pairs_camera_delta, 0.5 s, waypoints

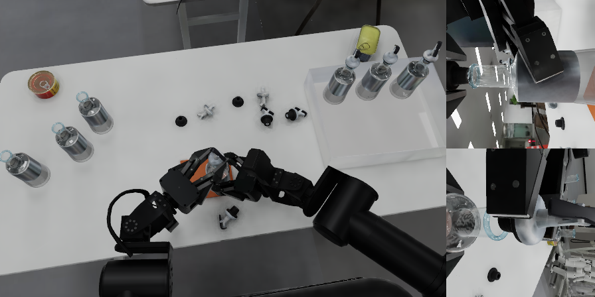R -18 55 835, -84 -17 52, 38 -86 34, 58. L -18 25 740, 70 -63 33, -71 -65 26, 34. Camera 879, 0 -37 -93

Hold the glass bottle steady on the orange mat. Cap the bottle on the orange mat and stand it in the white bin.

R: position x=+1 y=+0 z=+0 rotation rx=+0.0 ry=+0.0 rz=+0.4 grip=-41 | L: position x=+0 y=+6 z=+13 rotation rx=-0.1 ry=+0.0 rz=+0.0 grip=-34
